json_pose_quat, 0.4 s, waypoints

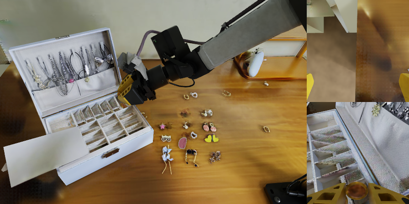R 289 18 69, -5 88 -47, 100 5 -1, 23. L 270 445 304, 46 -1 -89, 0 -100 1, 94. Camera -119 -15 453, 69 -10 -71, -9 -99 4
{"right": {"position": [0.289, 0.018, 0.069], "rotation": [0.377, -0.593, -0.618, -0.352], "gripper": 0.023}, "left": {"position": [0.270, 0.445, 0.304], "rotation": [0.006, 0.971, 0.002, 0.237], "gripper": 0.094}}

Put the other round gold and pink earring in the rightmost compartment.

{"right": {"position": [0.289, 0.018, 0.068], "rotation": [0.376, -0.595, -0.618, -0.351], "gripper": 0.038}, "left": {"rotation": [0.006, 0.971, 0.002, 0.238]}}
